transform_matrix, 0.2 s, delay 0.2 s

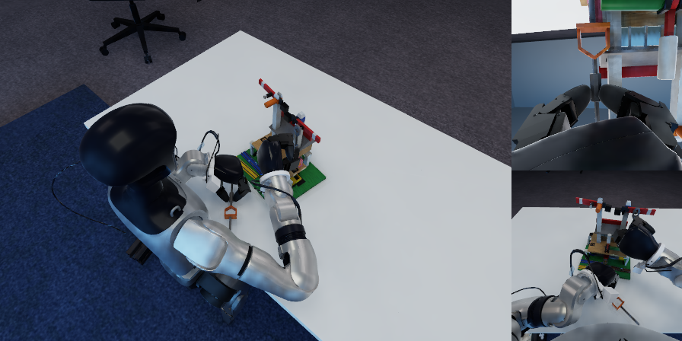R 341 -87 183, 96 -16 -22, 18 98 5, 9, tips -12 75 127, -11 92 123, -49 43 59. L 179 -10 50, -22 -21 -95, 68 -73 0, 10, tips 5 73 124, 6 90 130, 46 40 57. Camera -106 -358 794, 43 39 -81, 67 -74 0
right matrix: -0.213 0.179 0.961 0.341 0.085 0.983 -0.164 -0.087 -0.973 0.047 -0.224 0.183; gripper: 0.009; thumb: -0.012 0.075 0.127; index: -0.011 0.092 0.123; middle: -0.049 0.043 0.059
left matrix: 0.700 0.680 -0.216 0.179 0.648 -0.733 -0.207 -0.010 -0.299 0.005 -0.954 0.050; gripper: 0.010; thumb: 0.005 0.073 0.124; index: 0.006 0.090 0.130; middle: 0.046 0.040 0.057

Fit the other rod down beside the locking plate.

right matrix: -0.273 0.179 0.945 0.349 0.095 0.983 -0.158 -0.089 -0.957 0.047 -0.285 0.183; gripper: 0.000; index: -0.011 0.092 0.124
left matrix: 0.700 0.681 -0.216 0.179 0.648 -0.732 -0.208 -0.010 -0.300 0.006 -0.954 0.050; gripper: 0.000
